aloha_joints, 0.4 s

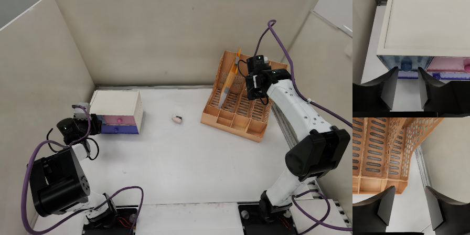R joints 9 98 101 -54 38 0, 416 -344 263, 58 -53 -61, -26 -84 48, 54. L joints 27 85 35 32 28 8, 395 425 126, 96 -3 -27, -3 -100 1, 38. Camera -124 53 795, 62 -2 -78, -3 -100 0
[0.474, 1.481, 0.611, 0.562, 0.489, 0.145, 0.41, 0.152, 1.715, 1.761, -0.938, 0.665, 0.008, 0.59]

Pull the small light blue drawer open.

[0.482, 1.526, 0.630, 0.585, 0.524, 0.161, 0.40, 0.152, 1.715, 1.761, -0.938, 0.665, 0.008, 0.59]
